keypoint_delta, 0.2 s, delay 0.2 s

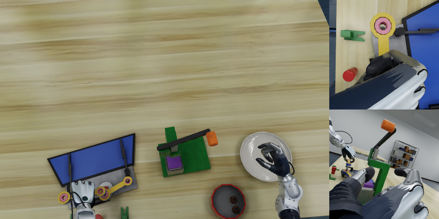R 271 809 231, -95 -27 13, 22 -33 92, 28, tips 12 74 136, 13 115 135, -1 78 86, -15 79 84, -29 84 78. L -283 931 132, -28 96 2, -13 -6 99, 15, tips -4 85 130, -7 114 131, 4 82 83, 18 84 81, 32 88 73. Camera 1030, -2 90 43, 100 2 0

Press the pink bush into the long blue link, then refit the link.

R500500500499502496501499504t500500500i500499500 L503509499497500485494498516t500500500i500499500
